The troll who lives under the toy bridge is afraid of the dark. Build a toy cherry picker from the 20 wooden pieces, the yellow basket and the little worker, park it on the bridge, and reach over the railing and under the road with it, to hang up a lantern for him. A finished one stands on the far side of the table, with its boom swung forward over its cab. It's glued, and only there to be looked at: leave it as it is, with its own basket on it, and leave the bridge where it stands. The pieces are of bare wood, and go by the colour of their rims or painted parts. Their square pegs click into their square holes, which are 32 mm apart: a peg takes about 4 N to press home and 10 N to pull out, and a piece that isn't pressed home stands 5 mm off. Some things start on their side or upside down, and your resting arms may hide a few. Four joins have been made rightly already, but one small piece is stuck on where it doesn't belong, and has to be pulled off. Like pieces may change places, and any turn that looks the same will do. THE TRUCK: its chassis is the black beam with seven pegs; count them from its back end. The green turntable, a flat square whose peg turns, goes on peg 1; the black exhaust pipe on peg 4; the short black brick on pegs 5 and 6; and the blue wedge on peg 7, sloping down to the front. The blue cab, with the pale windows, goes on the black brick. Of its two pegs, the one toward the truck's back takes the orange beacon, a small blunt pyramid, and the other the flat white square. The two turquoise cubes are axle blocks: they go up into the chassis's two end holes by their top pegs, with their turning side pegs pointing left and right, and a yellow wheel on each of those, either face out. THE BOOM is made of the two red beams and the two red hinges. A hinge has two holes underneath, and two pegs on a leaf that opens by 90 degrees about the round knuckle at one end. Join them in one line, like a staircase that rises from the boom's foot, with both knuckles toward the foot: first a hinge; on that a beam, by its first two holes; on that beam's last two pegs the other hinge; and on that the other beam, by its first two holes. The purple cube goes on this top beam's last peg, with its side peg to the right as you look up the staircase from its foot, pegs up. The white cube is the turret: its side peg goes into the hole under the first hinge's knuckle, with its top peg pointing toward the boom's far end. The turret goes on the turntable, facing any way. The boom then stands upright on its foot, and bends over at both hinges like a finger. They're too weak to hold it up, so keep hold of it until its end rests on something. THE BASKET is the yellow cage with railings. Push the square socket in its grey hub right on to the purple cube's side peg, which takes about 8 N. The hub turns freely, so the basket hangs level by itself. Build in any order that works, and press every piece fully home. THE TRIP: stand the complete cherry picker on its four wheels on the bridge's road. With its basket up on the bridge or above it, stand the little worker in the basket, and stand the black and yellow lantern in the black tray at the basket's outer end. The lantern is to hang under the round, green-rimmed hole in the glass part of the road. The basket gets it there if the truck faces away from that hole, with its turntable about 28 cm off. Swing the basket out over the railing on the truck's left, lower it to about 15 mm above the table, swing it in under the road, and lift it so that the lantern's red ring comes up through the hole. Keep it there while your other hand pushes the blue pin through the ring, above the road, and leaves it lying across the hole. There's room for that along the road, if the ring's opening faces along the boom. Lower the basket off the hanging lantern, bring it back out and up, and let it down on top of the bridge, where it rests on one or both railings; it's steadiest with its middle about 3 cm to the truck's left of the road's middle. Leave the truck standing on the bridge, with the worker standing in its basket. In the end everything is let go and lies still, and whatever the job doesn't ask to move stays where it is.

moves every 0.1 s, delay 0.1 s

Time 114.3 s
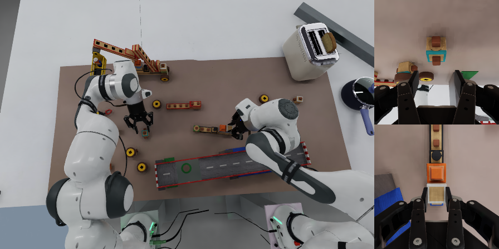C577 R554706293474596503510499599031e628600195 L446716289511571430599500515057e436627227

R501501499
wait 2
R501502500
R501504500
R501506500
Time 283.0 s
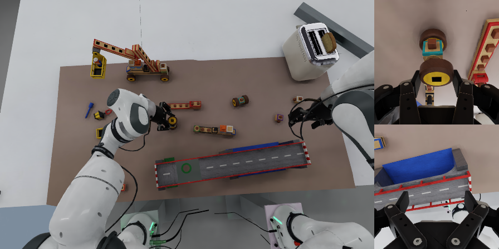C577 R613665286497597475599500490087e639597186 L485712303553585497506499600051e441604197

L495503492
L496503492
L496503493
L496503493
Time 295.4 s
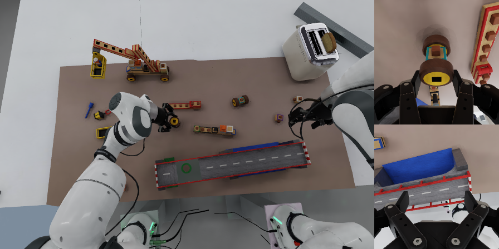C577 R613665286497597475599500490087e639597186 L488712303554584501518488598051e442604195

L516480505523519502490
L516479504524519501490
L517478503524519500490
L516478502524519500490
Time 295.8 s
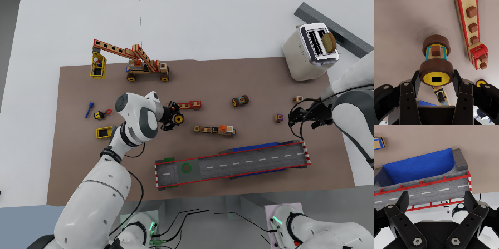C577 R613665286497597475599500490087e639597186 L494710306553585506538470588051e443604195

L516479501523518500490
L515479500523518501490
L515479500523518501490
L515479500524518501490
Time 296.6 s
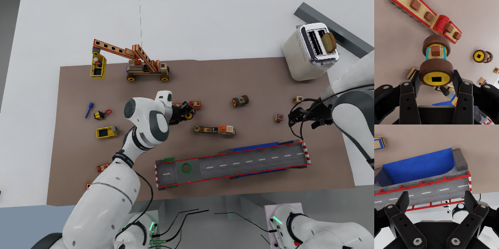C577 R613665286497597475599500490087e639597186 L506705310559579516565442548051e445603194

L514480500524518501490
L515480502524518501490
L515483503524518501490
L515487503524518501490
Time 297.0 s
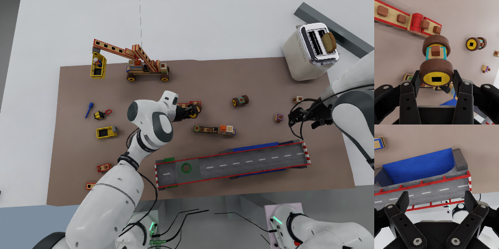C577 R613665286497597475599500490087e639597186 L511703310562576520572434522051e446603194

L515491505524518501490
L516497506523518501490
L516501508523517502490
L517504510523517501490
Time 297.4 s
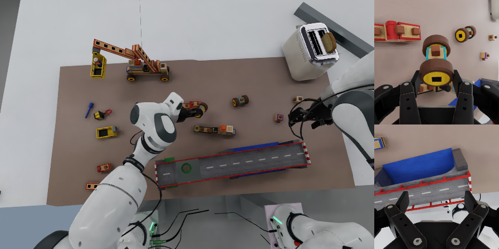C577 R613665286497597475599500490087e639597186 L517702310567571522574433493051e446604195

L518504512523518501490
L518503514523518501490
L518503515523518501490
L518502515523517501490
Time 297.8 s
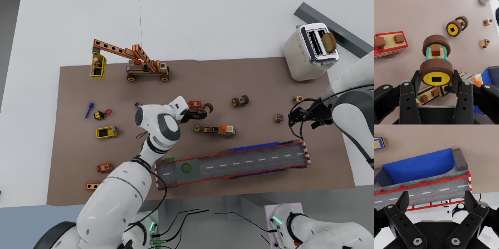C577 R613665286497597475599500490087e639597186 L522706311571567522570437465051e447606199

L519502515523518500490
L519502515523518500490
L518502515523518500490
L518502515523518499490
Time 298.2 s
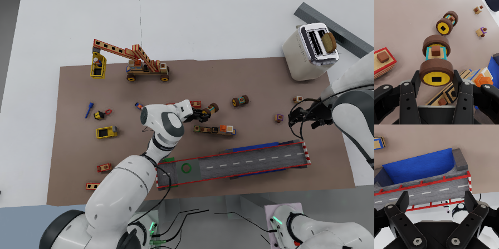C577 R613665286497597475599500490087e639597186 L528709313575563521561448441051e449608204

L518502514522518499490
L518501514522519499490
L518501514522519499490
L519500514522519498490
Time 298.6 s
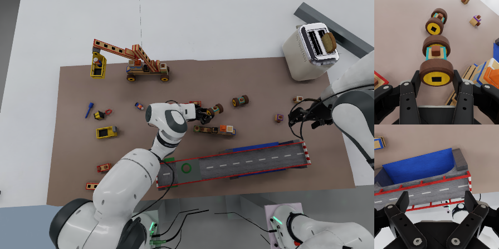C577 R613665286497597475599500490087e639597186 L533713314578560518548462421051e450612209

L519501514522519498490
L519501514522519498490
L519503514523519499490
L518504514522518499490
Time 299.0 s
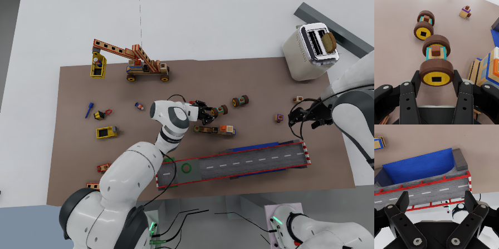C577 R613665286497597475599500490087e639597186 L538716315581557514532476408051e451616215

L513501512517514499490
L509501511514511500490
L506501509511509500490
L505500508510508500490
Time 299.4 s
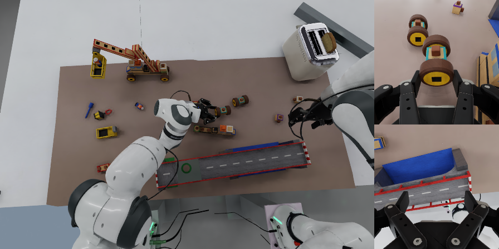C577 R613665286497597475599500490087e639597186 L544720318584554511518492402051e452621220

L505500506510508501490
L504499506508507501490
L503499505507506501490
L502500505507506501490
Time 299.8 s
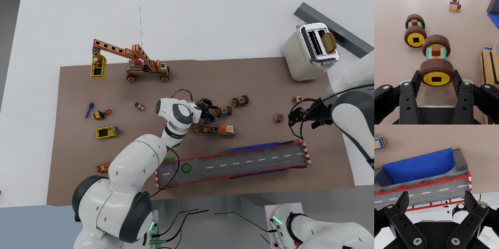C577 R613665286497597475599500490087e639597186 L545723318584553509512498401051e452623222

L501500505507505501490
L500497505506504501490
L500495505505503500490
L500493505504503500490
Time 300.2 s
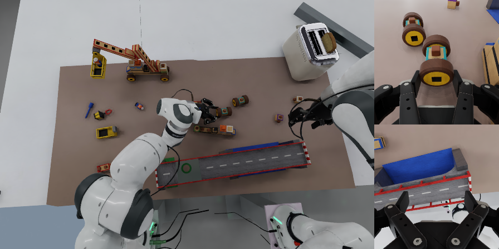C577 R613665286497597475599500490087e639597186 L546725318584553509510500400051e452624223

L499492504504503500490
L499491504504503501490
L499492504504502501490
L498492503503502500490
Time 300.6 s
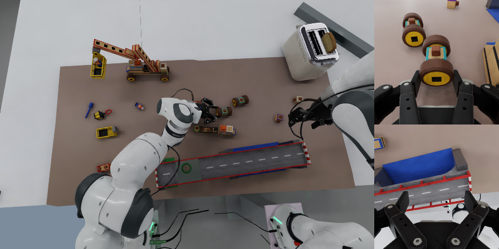C577 R613665286497597475599500490087e639597186 L546724319584553508509502400051e452625224

L498495502
L498497500
L499499499
hold
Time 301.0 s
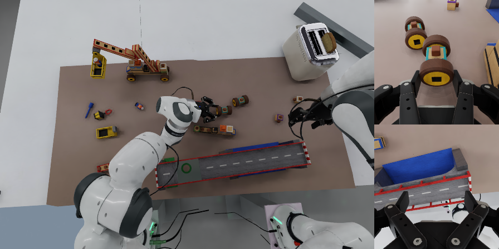C577 R613665286497597475599500490087e639597186 L546723320584553508508504400051e452625224

L500500498
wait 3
L499502499500499500490
L499504499500498499490
L499507499500497498490
L498509499500496497490
L499509500500496497490
L500508502500496497490
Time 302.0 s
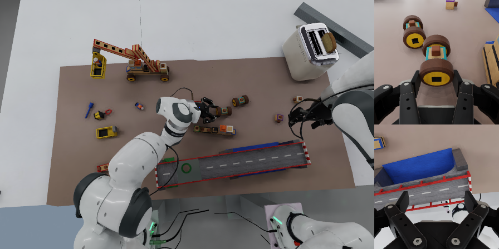C577 R613665286497597475599500490087e639597186 L545724319585552508507504400051e451625224

L501505503500496498490
L501503503500496498490
L502501504500496498490
L501501504500496498490
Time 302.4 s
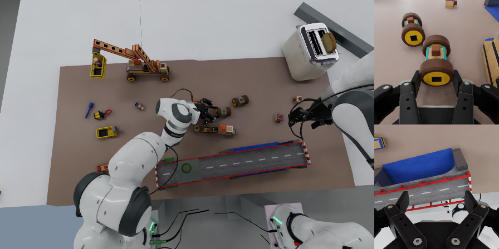C577 R613665286497597475599500490087e639597186 L545725319585552508507504400051e451625225

L501501504500496498490
L501502503500496499490
L501503502
L500502501
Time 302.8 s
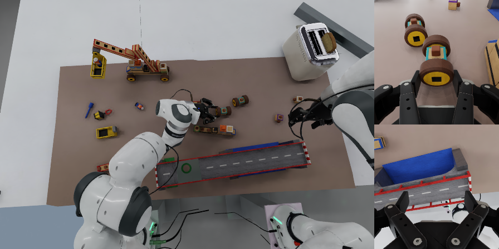C577 R613665286497597475599500490087e639597186 L545725320586551511510504401051e451625225

hold
hold
hold
L500499500500501500516
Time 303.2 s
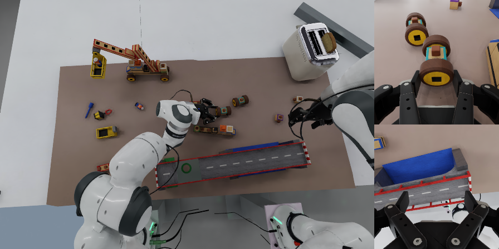C577 R613665286497597475599500490087e639597186 L545726320585551511511503401051e451625225

L500499500501501500516
L500499500500501500516
L500499500500500500512
hold
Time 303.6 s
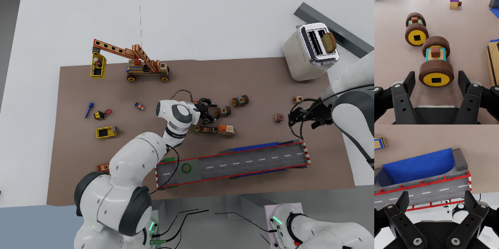C577 R613665286497597475599500490087e639597186 L545726320585551511511504401067e451625225

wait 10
R493504501 L500493500
R485508502501500499500 L500487500
R473515503503500499500 L500477500
R463522505504500499500 L500469498
R460524505504500500500 L499465496
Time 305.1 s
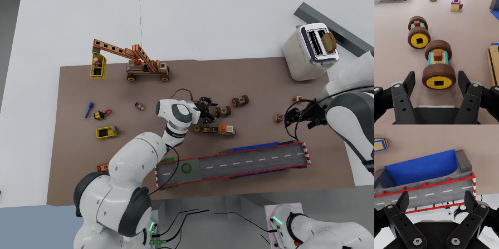C577 R608667286498597477599500490087e638597186 L546723321586550512512505401068e451625224

R459526505504500500500 L495464493499501502500
R460525506505500500500 L490467490498502504500
R459525507505500500500 L485471488498502506500
R470519505504500500500 L484481487498502506500
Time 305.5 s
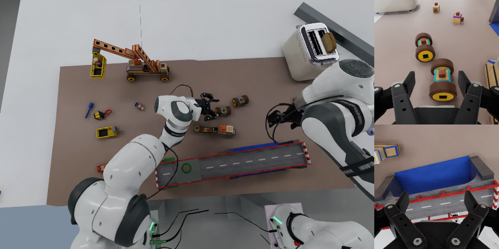C577 R596674287499598482600500490087e636598187 L546712322586549514513505401068e450621220

R469519505503500500500 L474486483497502508500
R467520506504500500500 L465489480496502511500
R462523507505501500500 L456488479496502513500
R469519505504500500500 L463490480497502511500
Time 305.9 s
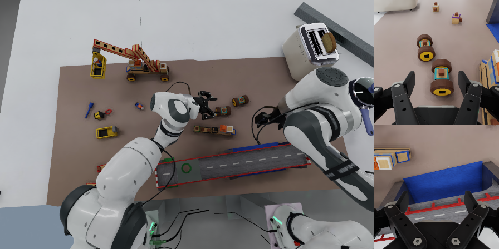C577 R586680289499599486600500490087e634598189 L541706321583554513512505401068e449616216

R468520505503500499500 L459489478497501512500
R468520507504500499500 L456491476496501514500
R464522508505500499500 L451491475496501516500
R471519508504500499500 L458492478496501513500
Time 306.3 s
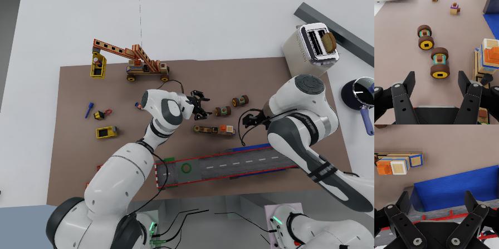C577 R575686289498599489599501490087e631599191 L530703319578562512512505401068e447612209

R470520508504500498500 L457491478496501513500
R469521509505499498500 L454492477496501514500
R464522510506499498500 L449492477496500515500
R472518510506499497500 L458493479497500513500
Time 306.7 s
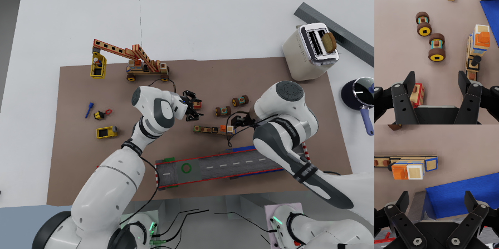C577 R565692290497600492599502489087e628600194 L519699316570570510511504401068e445608203

R475519510505499497500 L457492478497500513500
R476518512505499497500 L455491477497500514500
R474520513505499497500 L450490477496500516500
R479516512505499497500 L457492480496500513500
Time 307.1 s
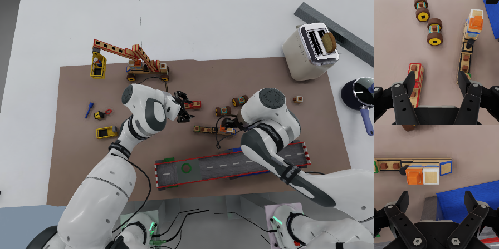C577 R556698290497600496599502489087e625601197 L508696313562578509511503401068e443605197

R484513512504499497500 L456491480497499513500
R490509512504499497500 L454491479497499514500
R493507512504499497500 L449491478496499516500
R495505511503499498500 L457492480497499513500
